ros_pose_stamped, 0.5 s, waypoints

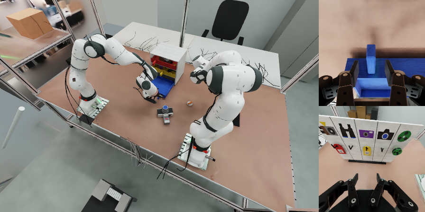R 458 -499 210, 8 -63 -77, -99 -14 1, 66. L 308 -31 62, 51 -4 -86, 7 100 -1, 45. Camera -466 -403 1069, 53 25 -81, 43 -90 0
right_pose: {position: {x: 0.4577, y: -0.4994, z: 0.2095}, orientation: {x: 0.712, y: -0.616, z: 0.251, w: 0.227}}
right_gripper: {position: 0.0661}
left_pose: {position: {x: 0.3077, y: -0.0308, z: 0.0624}, orientation: {x: 0.031, y: 0.964, z: -0.013, w: 0.265}}
left_gripper: {position: 0.0455}

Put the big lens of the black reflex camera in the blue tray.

right_pose: {position: {x: 0.4025, y: -0.4344, z: 0.2161}, orientation: {x: 0.748, y: -0.605, z: 0.190, w: 0.194}}
right_gripper: {position: 0.0722}
left_pose: {position: {x: 0.2942, y: -0.0275, z: 0.0850}, orientation: {x: 0.030, y: 0.966, z: -0.006, w: 0.256}}
